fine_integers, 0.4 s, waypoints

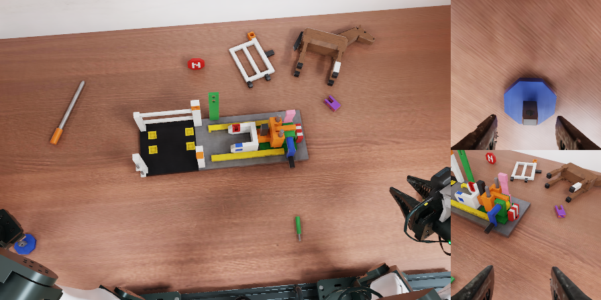R 190 -303 219, 80 41 -45, 46 -89 1, 39. L 170 519 50, 2 3 -100, 65 -76 -1, 39. Camera 49 61 910, 33 -4 -94, -8 -100 1
19047,-30313,21896,-24089,-5938,-14943,3915,16997,51870,5023,-29233,-10847,-435,3867

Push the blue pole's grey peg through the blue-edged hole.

19049,-30312,21900,-24087,-5937,-14946,3990,16158,50815,3061,-29547,-10686,3,3802
